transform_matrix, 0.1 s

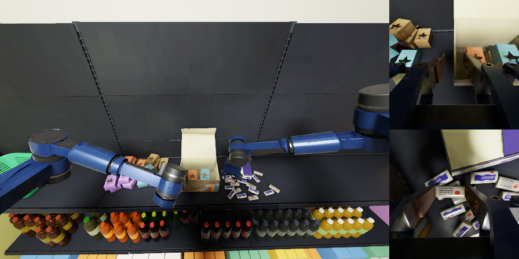R 505 -206 24, 21 -10 -97, -40 -92 0, 51. L 474 79 96, 76 -1 -64, -1 -100 0, 33. Base. Camera 14 -2 668, 85 0 -53, 0 -100 0
right matrix: 0.892 -0.402 0.208 0.505 -0.390 -0.916 -0.097 -0.206 0.230 0.005 -0.973 0.024; gripper: 0.051
left matrix: 0.644 -0.013 0.765 0.474 -0.011 -1.000 -0.008 0.079 0.765 -0.003 -0.644 0.096; gripper: 0.033
base: 0.000 0.000 0.000

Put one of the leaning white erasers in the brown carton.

right matrix: 0.892 -0.403 0.204 0.503 -0.392 -0.915 -0.096 -0.207 0.225 0.006 -0.974 0.045; gripper: 0.047
left matrix: 0.643 -0.013 0.765 0.475 -0.010 -1.000 -0.008 0.079 0.766 -0.003 -0.643 0.096; gripper: 0.032
